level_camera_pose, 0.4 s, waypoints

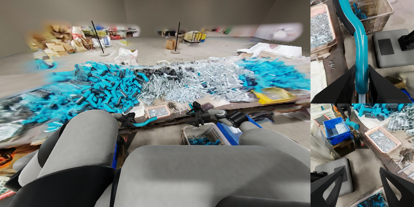R 220 496 341, -77 60 20, 30 6 95, 77. L -158 597 349, 70 72 -5, -11 4 -99, 27. Base. Camera 1282, 0 72 70, 100 0 0
R555624335423560520530506595077 L461649337570572495489504401027 B500500500

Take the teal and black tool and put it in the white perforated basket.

R545623333416555506511506599076 L475650334578562490482507402000
